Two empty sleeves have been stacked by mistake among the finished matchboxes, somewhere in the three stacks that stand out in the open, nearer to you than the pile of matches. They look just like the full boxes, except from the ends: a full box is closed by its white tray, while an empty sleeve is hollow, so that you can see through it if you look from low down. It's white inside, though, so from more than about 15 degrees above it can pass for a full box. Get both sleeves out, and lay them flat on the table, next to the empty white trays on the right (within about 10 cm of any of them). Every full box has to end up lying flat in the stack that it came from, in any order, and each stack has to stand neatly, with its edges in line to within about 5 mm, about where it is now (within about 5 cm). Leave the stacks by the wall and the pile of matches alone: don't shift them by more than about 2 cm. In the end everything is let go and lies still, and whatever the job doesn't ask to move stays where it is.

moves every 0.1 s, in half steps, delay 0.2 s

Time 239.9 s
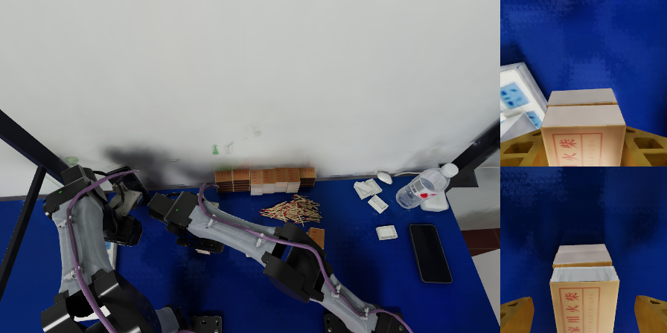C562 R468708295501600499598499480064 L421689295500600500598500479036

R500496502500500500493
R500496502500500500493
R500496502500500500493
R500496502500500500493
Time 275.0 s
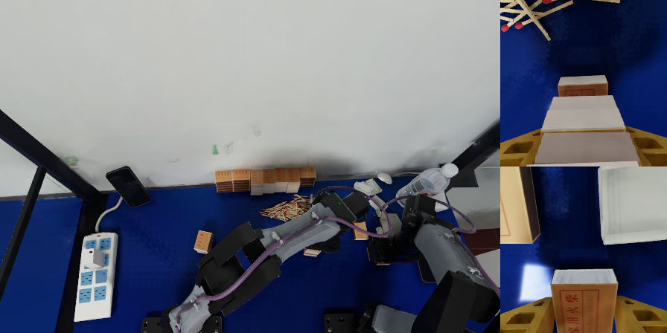C562 R592713287499600500600501501036 L543708294501600501599499483036

L498524498
L500516500
L500508500
L500506500
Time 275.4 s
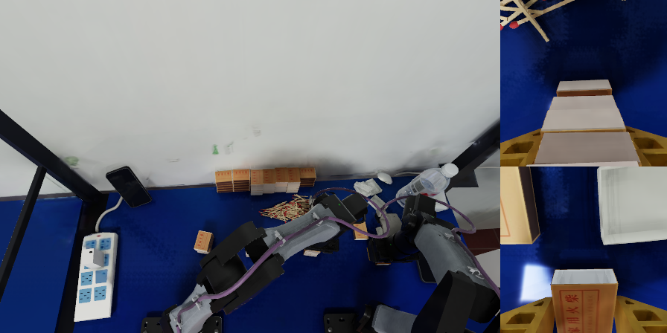C562 R592713287499600500600501500036 L543710294500600500599500484036

L500506500
L500506498
L500506498
L500506500
L500506500
L500506500
L500506500
L500506500
L500506500
L500506498
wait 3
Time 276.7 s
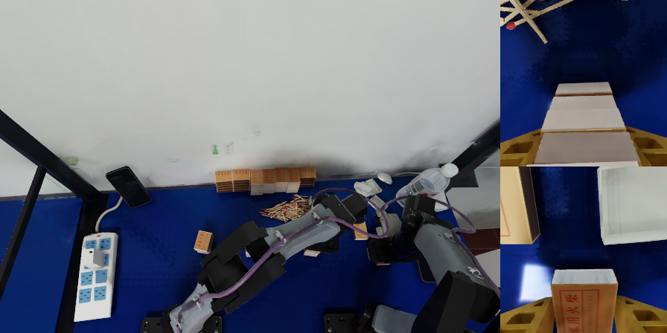C562 R592713287499600500600501500036 L543711294500600500599500484036

hold
R500506500 L498504498
R500512500 L498506500
R500512500500500500516 L498504500500500500533
R502508500500500500516 L500502500500500500533
R502504502500500500511 L498500500500500500518
R500504500
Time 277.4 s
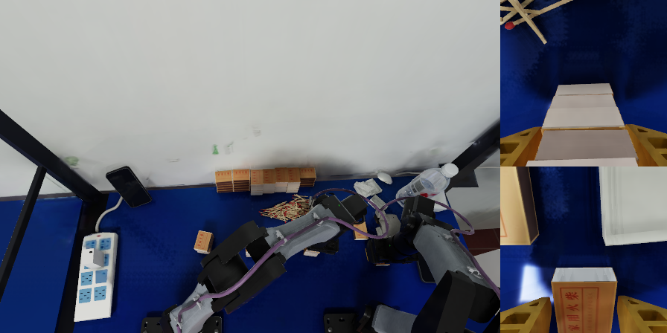C562 R592714287499600501600501500046 L543711294500600500599500484059

R500504500
R500504498
R502490500 L500482500
R502476502 L500466500
R503446506500500500500 L504428502503500494500
R505418509502500498500 L507390505505502491500
R503406506 L504356502507500489500
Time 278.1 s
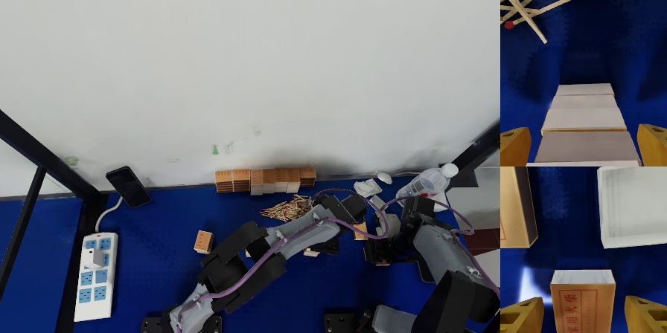C562 R592714287499600501600501500052 L543711294500600500599500484068

R499410496 L496332500507500489500
R492434481494500503500 L487338492505500493500
R491450479491500505500 L479358487
R492464481494500503500 L472404484
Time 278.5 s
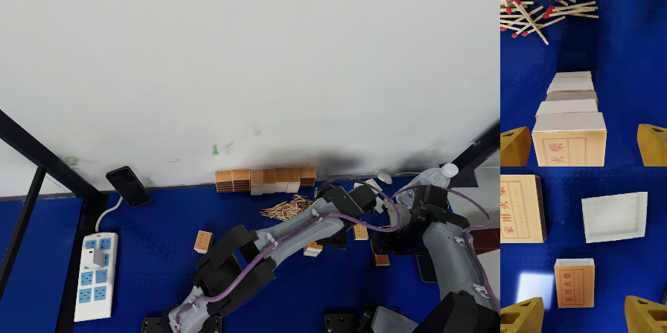C562 R594702291502600506600498501052 L546697296505600503599495484068

R494472485 L470428482495500507500
R497476492 L472434482495500507500
R497492492496502501500 L479438487
R495506489494500503500 L483452490
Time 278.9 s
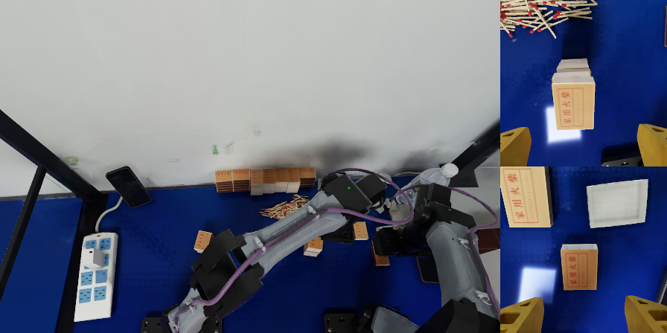C562 R593699289501600503600499501052 L545685295505600503599495484068

R495506489494500503500 L481470490497500506500
R495506489494500503500 L485476492
R497506492494500503500 L487480492
R497504492494500503500 L491490495498500504500
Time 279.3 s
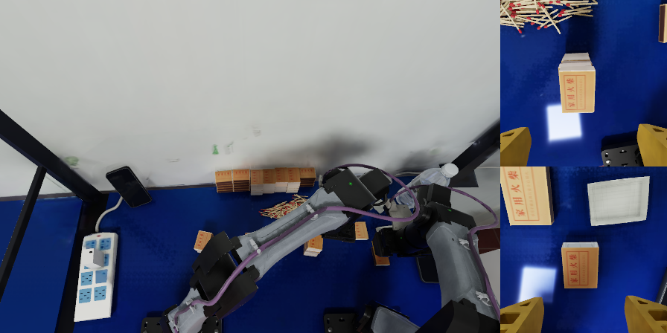C562 R593699288501600503600499501052 L544680294505600503599496484068

R497504492494500503500 L493498495
R497504492 L493502495497500506500
R497502492 L493508495495500505500
R497502492 L495514495495500507500
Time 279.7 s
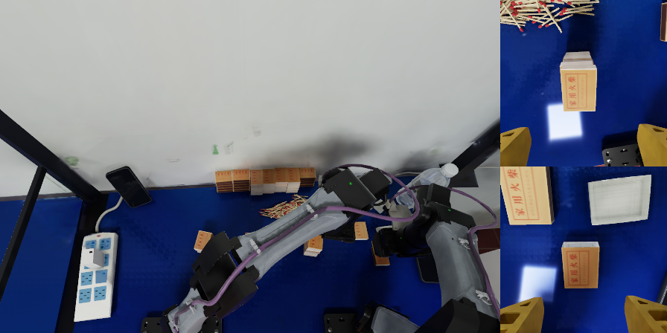C562 R593700288500600502600500501052 L544680294504600503599496484068

R497502492 L494518497495500507500
R497504492 L494518497495500507500
R497502492 L494510497497500506500
R497502492 L492504497
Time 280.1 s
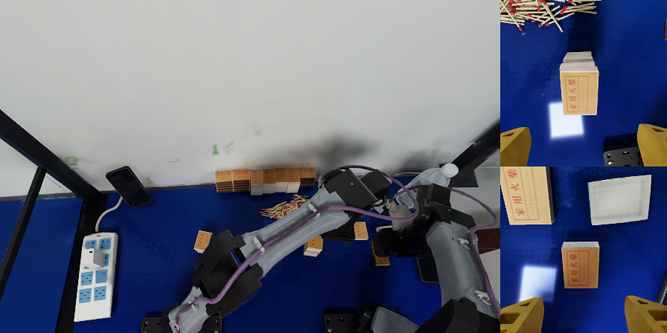C562 R593700288500600502600500501052 L544682294502600501599498484068

R497502494 L492500497
R497502492 L493500495
R497502494 L495500495
R497502494 L495500495
R497502492 L495498495
R497500494 L494498497
R497500494 L494498497
R497500494 L495498495
R497500494 L495498495
R497500494 L495498495
R497500494 L494498497
R497500494 L494498497
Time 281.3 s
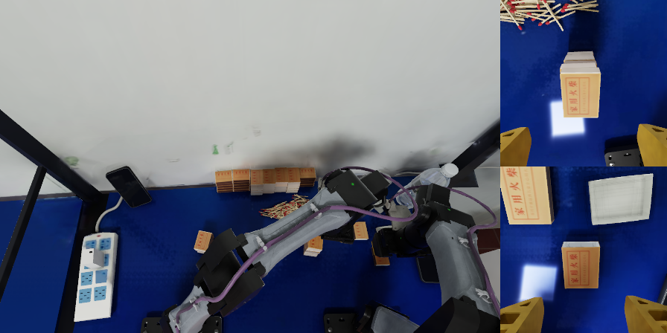C562 R592700288500600501600500501052 L544683294501600501599499484068

R499498494 L495498495
R499498496 L495498495
L495498495
L494498497
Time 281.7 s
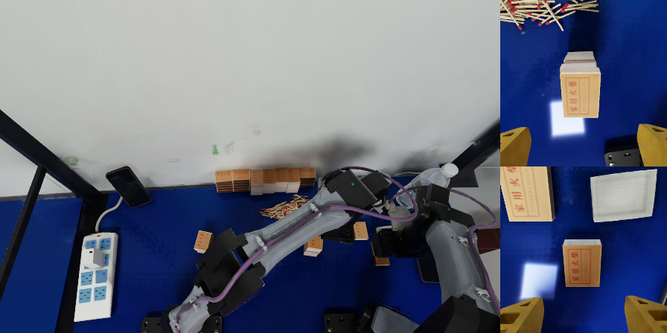C562 R592700288499600500600501501052 L544683294501600501599499484068

L494498497
L494500497
L494498497
L494498497
L495498495
L495498495
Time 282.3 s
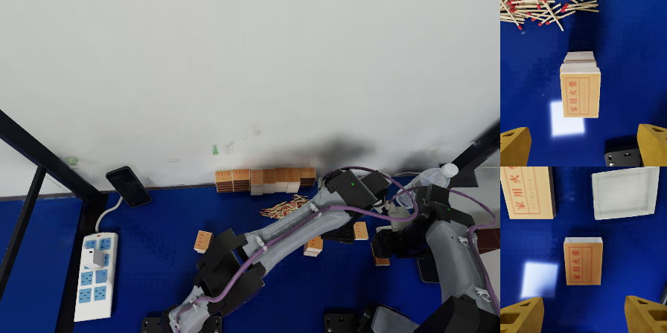C562 R592700287499600499600501501052 L544683294501600501599499484068

L494498497
L494498497
L494500497
L494498497
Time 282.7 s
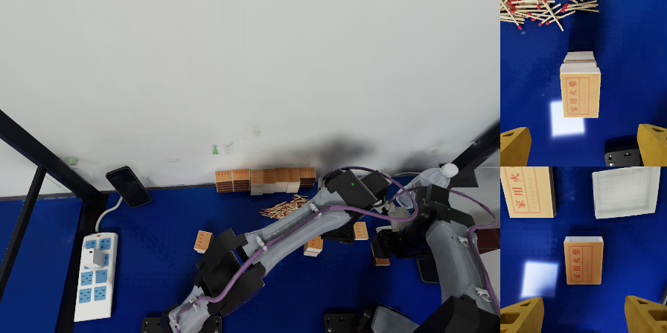C562 R592700287499600499600501501052 L544683294501600501599499484068

L494498497
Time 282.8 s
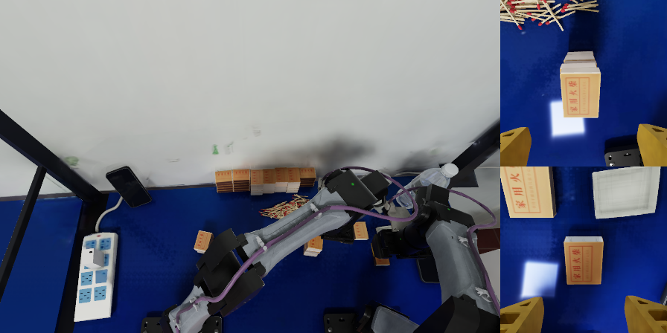C562 R592700287499600499600501501052 L544683294501600501599499484068

done
